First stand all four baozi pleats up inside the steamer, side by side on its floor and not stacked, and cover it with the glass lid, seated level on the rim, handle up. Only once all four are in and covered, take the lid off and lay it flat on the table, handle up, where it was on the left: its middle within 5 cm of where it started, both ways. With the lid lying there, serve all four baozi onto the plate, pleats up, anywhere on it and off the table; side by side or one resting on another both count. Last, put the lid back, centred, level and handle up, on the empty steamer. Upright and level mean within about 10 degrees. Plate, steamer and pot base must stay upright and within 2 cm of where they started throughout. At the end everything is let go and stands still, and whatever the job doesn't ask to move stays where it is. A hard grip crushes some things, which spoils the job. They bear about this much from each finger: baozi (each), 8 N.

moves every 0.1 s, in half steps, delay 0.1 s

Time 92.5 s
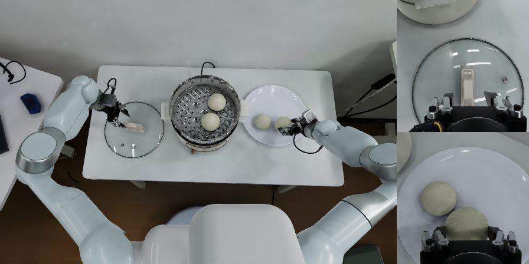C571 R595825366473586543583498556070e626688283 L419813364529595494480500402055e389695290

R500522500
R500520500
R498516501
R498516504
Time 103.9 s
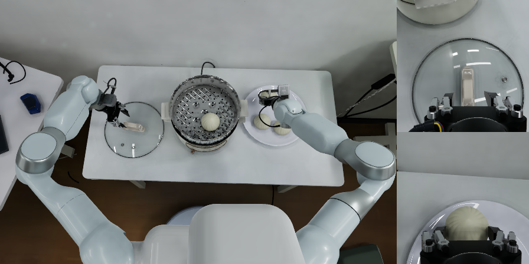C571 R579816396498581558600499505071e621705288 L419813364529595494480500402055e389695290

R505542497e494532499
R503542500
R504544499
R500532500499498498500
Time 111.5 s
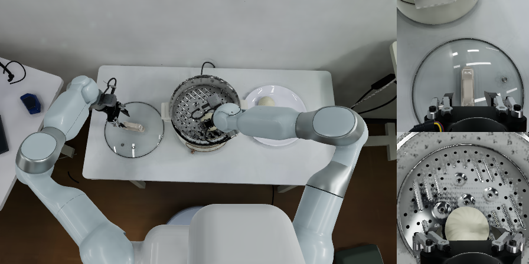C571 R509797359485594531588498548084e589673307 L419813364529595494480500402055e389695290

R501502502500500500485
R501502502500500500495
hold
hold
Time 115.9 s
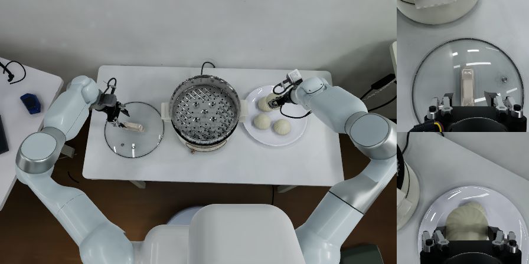C571 R582797383484593532587499549070e606666295 L419813364529595494480500402055e389695290

R557560511
R557560511
R554560511
R554560511
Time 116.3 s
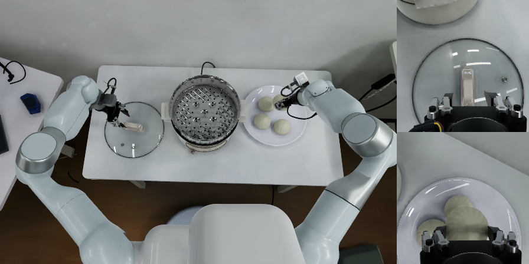C571 R592807386484593532587499549070e606676298 L419813364529595494480500402055e389695290

R549564510
R540568508
R520546503
R511540502
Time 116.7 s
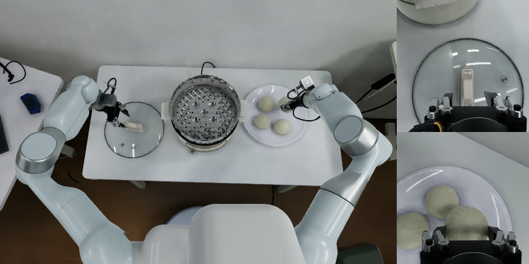C571 R600819387484594531588499548070e606686301 L419813364529595494480500402055e389695290

R507540507
R508544501
R506534501e500534500
R501526502e502528499
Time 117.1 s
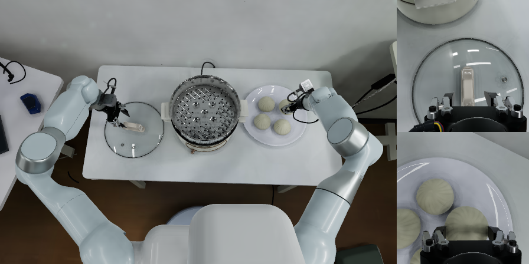C571 R602825388484594531587498549070e604692302 L419813364529595494480500402055e389695290

R503522500
R503522498
R502520499
R498518501
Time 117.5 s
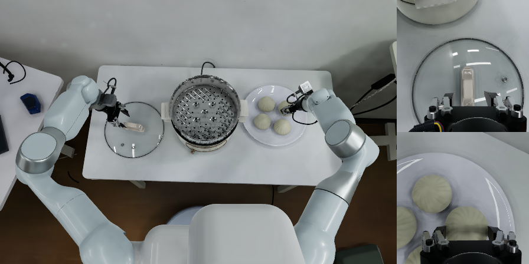C571 R602829388485594531588498548070e604697302 L419813364529595494480500402055e389695290

R497516502
R497516502
R496512501
R497508500
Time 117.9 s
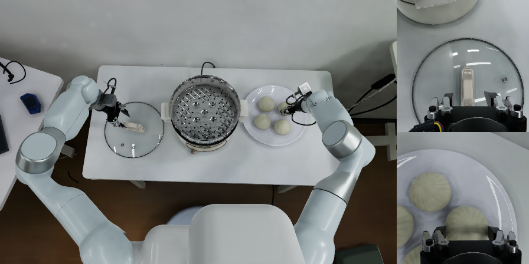C571 R602832388485594531588498548070e604699302 L419813364529595494480500402055e389695290

R497502502
R497502502
R497502502
hold
hold
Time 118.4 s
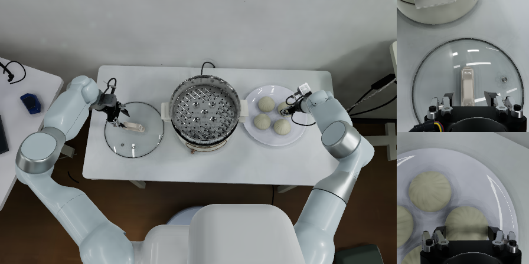C571 R602832389485594531588498548070e603699302 L419813364529595494480500402055e389695290

hold
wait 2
R500500500500500500520
R500500500500500500520
R500500500500500500515
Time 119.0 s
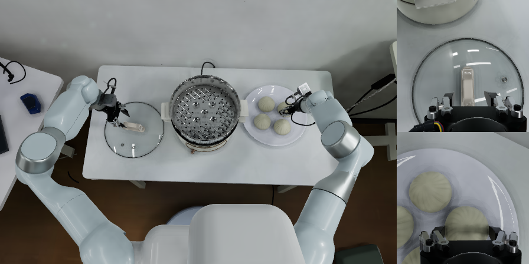C571 R602832389484594531587498548086e603700302 L419813364529595494480500402055e389695290

hold
hold
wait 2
R500476497
R502452496
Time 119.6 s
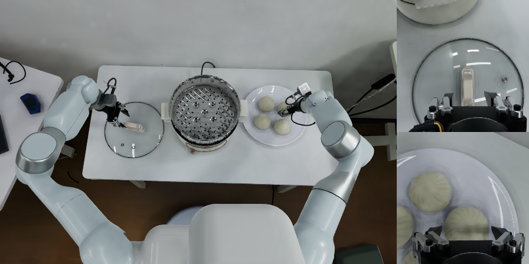C571 R601831388484594531587499549090e604696301 L419813364529595494480500402055e389695290

R510420493
R512402486
R508394477
R505394469e554414445
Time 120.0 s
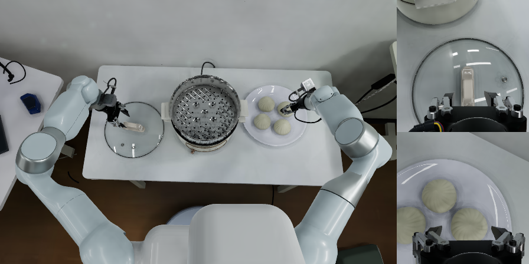C571 R602814385484594531587498549090e610683297 L419813364529595494480500402055e389695290

R504398463e556422437
R499398464
R501418470
R503436476
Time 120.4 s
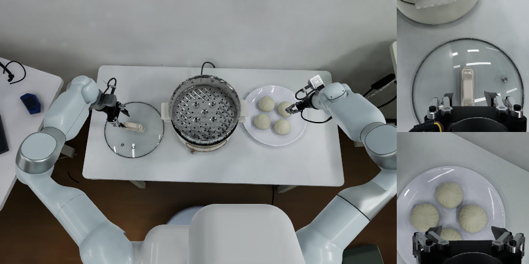C571 R601796378484594531587499549090e617669287 L419813364529595494480500402055e389695290

R505466487
R507486495
R507500495
R505502497
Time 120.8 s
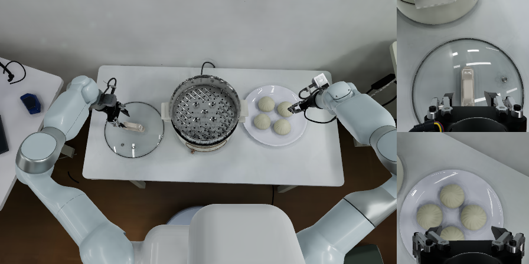C571 R601792377484594532587498549090e619665284 L419813364529595494480500402055e389695290

R505502497
R505500497
R503500498
hold
hold
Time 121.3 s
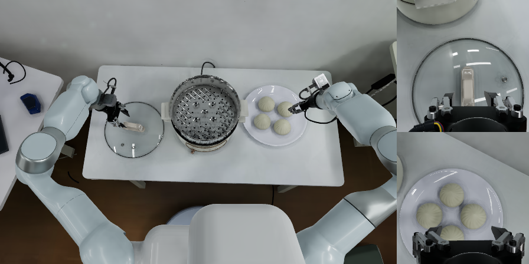C571 R602792376484594531587498548090e619665283 L419813364529595494480500402055e389695291

L504516499
L508532501
L513546498
L513550498
L513546498
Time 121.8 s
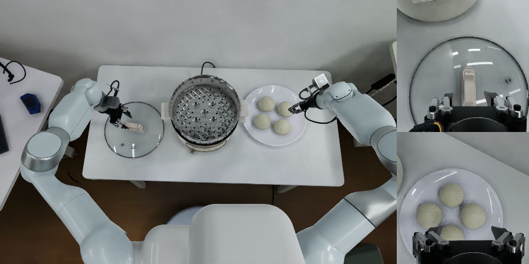C571 R602792376484594531587498548090e619665283 L421821364529595494480500402055e391698292

L512538499
L507520500500500500460
L503506500500500500460
L501500502502500499460
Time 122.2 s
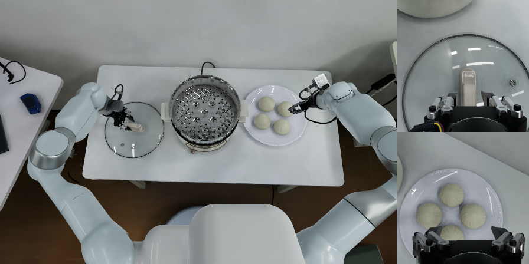C571 R602792376484594531587498548090e619665283 L422825364529595494480500402025e393701294

L501500502502500499476
L501500502500500500481
L501500502500500500481
L501500502500500500481
L498478501
L497454500
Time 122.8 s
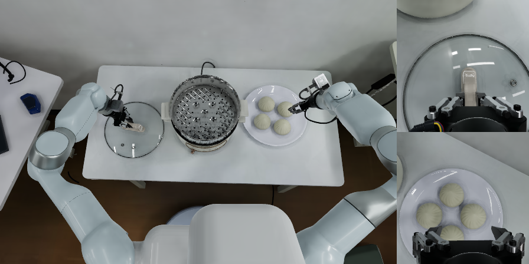C571 R602792376484594531587498548090e619665283 L422825363529595494480500402020e391700292

L483422504
L470404506e463466465
L469418507e467474467
L480436509
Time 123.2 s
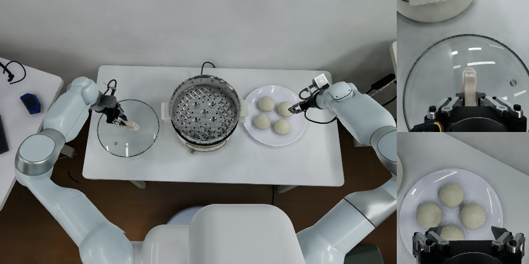C571 R602792376484594531587498548090e619665283 L416810363529596493480499402020e387695288

L495464506
L500482507
L505492504
L503492505
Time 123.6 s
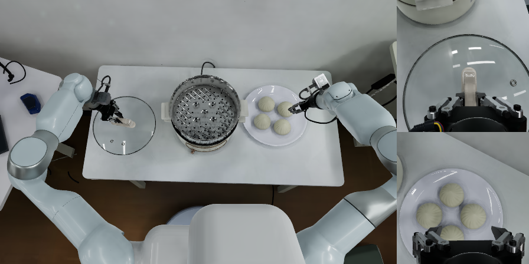C571 R602792376484594531587498548090e619665283 L415807363529595494480500402020e385693286

L502492506
L502492506
L502494506
L502496503
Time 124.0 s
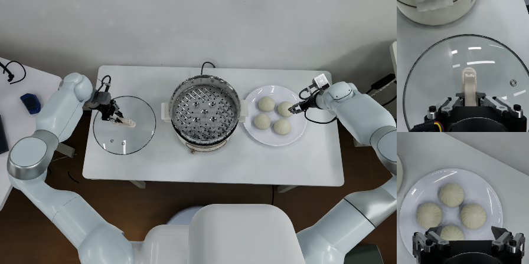C571 R602792376484594531587498548090e619665283 L415806363529595494480500402020e385693286

hold
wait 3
L494472499
L490442500
L486408505
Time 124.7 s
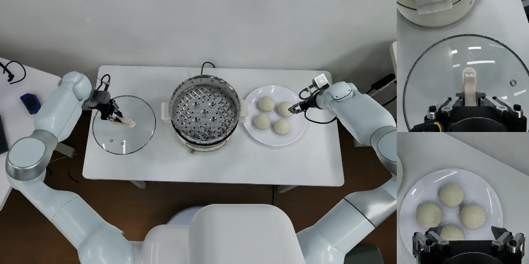C571 R602792376484594531587498548090e619665283 L414800363529595493480500402020e384690285

L485390503
L502382506
L516382506
L545404508
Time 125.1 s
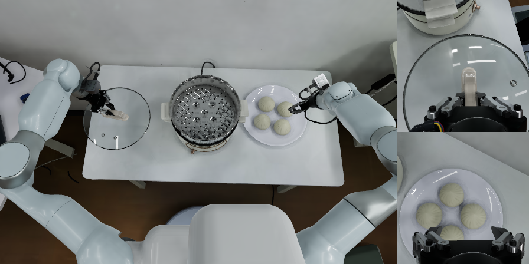C571 R602792376484594531587498548090e619665283 L414778363529595493480499402020e382683281

L557426509
L567454505
L569470505
L569484505
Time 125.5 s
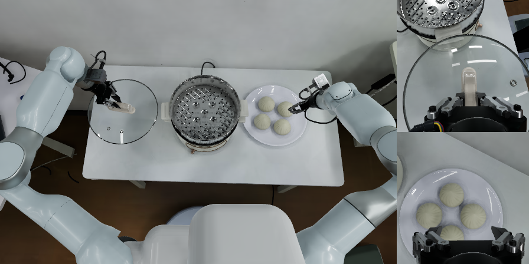C571 R602792376484594531587498548090e619665283 L426767364529595494480500402020e383677282

L572490505e522476521
L572494505e526476523
L567498502
L566500503
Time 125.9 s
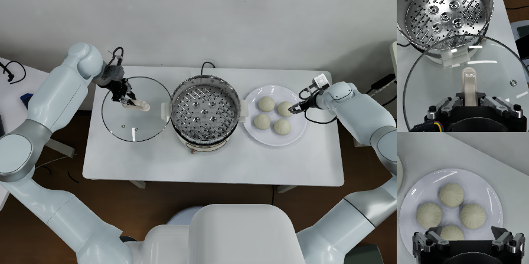C571 R602792376484594531587498548090e619665283 L441765366530595495480501402020e388674286

L568500503
L572500505
L573502503
L571500504
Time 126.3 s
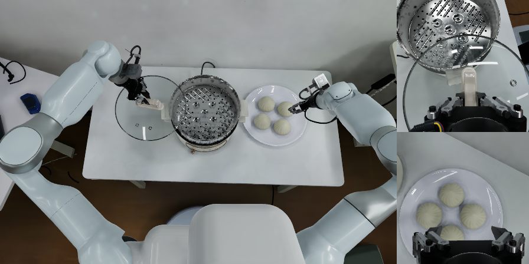C571 R602792376484594531587498548090e619665283 L455764367529595494480500402020e393673291

L570500502
L571500504
L571500504e538488527
L571500504e541490527
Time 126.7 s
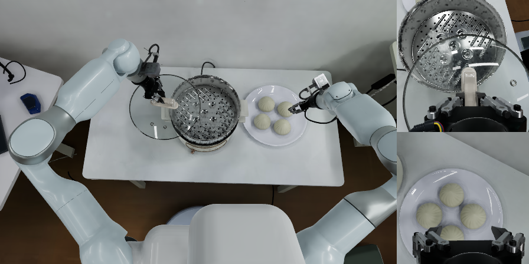C571 R602792376484594531587498548090e619665283 L470764367530595494480500402020e400671296

L563500507
L565498508
L569500508
L569500508
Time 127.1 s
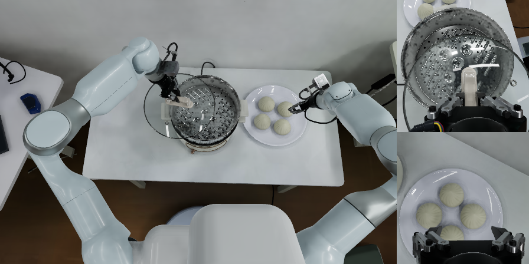C571 R602792376484594531587498548090e619665283 L484763368529595494480500402020e408670301

L566500507
L541500506
L532500504
L533502506
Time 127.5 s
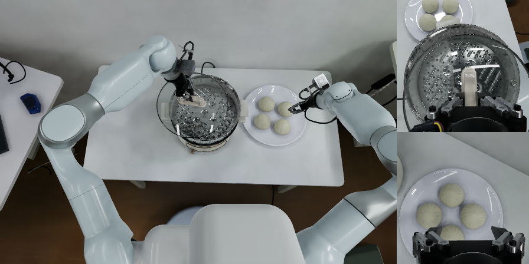C571 R602792376484594531587498548090e619665283 L493763369529595494480500402020e415670305

L542500505
L528500505
L519502506
L518502505e521488505
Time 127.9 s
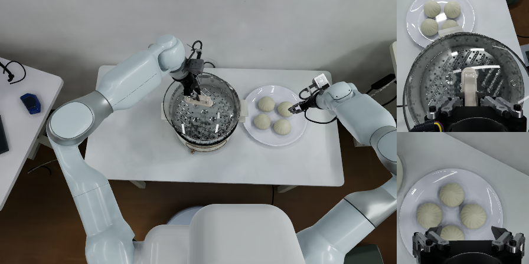C571 R602792376484594531587498548090e619665283 L500762370529595494479500402020e419670307

L517502503e521486505
L509502506
L509500509
L512500504
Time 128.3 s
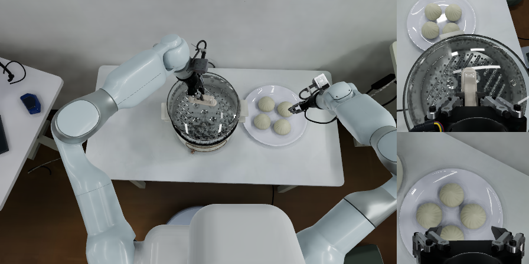C571 R602792376484594531587498548090e619665283 L504762370530595494479500402020e422669308

L512502504
L508502504
L502502503
hold
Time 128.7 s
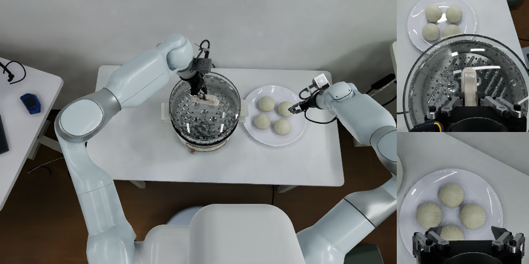C571 R602792376484594531587498548090e619665283 L506762370529595494479500402020e424669308

hold
L500522503
L498544501
L496550498
L496546498
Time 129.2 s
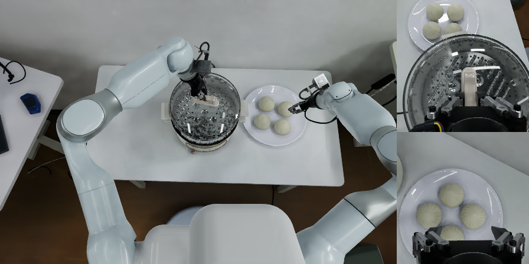C571 R602792376484594531587498548090e619665283 L506768371530595495480501402020e424672309

L499532498
L497524500
L499512498500502500536
L497506500500500500536
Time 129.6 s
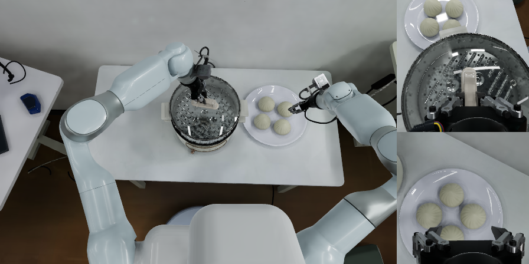C571 R602792376484594531587498548090e619665283 L506773370530595494480501402025e424674310

L497504500500500500530
L496506498500500503511
L496506498
L496506498
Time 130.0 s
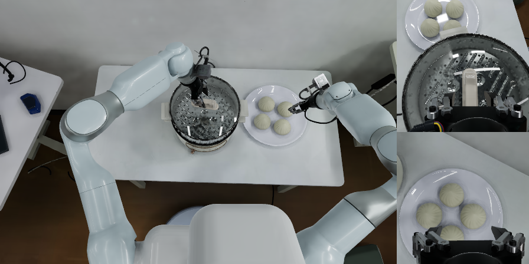C571 R602792376484594531587498548090e619665283 L506772371530595494480501402055e424674310

L494506499
L496504498
L490476500500500500510
L482448503500500500510
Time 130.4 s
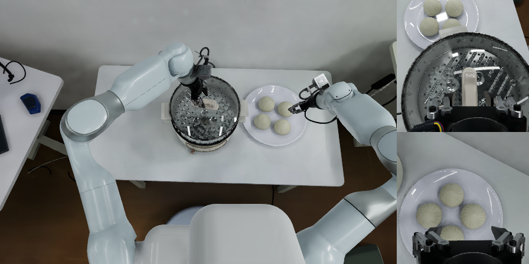C571 R602792376484594531587498548090e619665283 L505772370529595494479500402057e424672309

L474414508502500499523
L471396508502500499518
L475404510502500499521
L482424510502500499512
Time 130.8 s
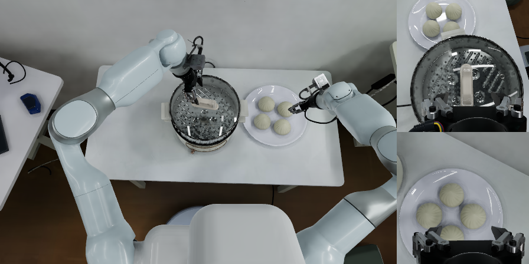C571 R602792376484594531587498548090e619665283 L499754371529595494479500402083e421666306

L492462506502500499507
L498486504
hold
hold
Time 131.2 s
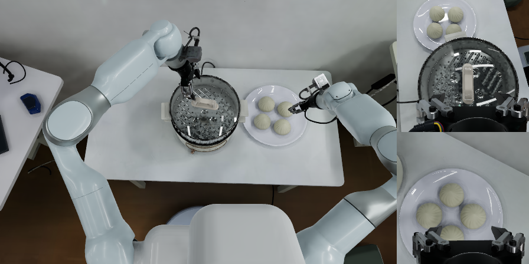C571 R602792376484594531587498548090e619665283 L498749372529595494480500402089e420663305

hold
hold
hold
hold
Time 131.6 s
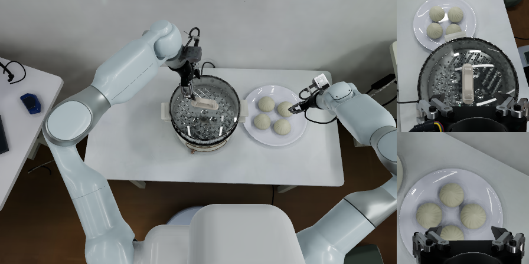C571 R602792376484594531587498548090e619665283 L498749372529595494480501402089e420663305

hold
hold
hold
hold
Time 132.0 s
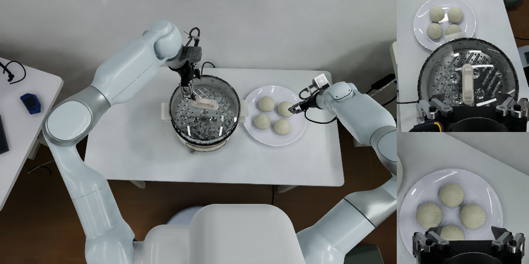C571 R602792376484594531587498548090e619665283 L498749372530595494480501402089e420663305

hold
hold
hold
hold
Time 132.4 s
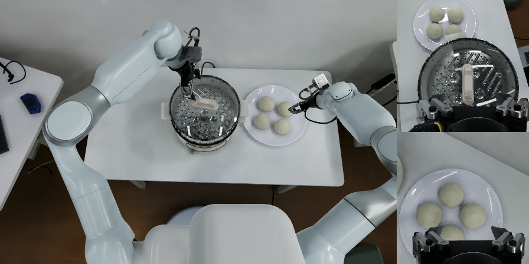C571 R602792376484594531587498548090e619665283 L498749372530595494480501402089e420663305

done
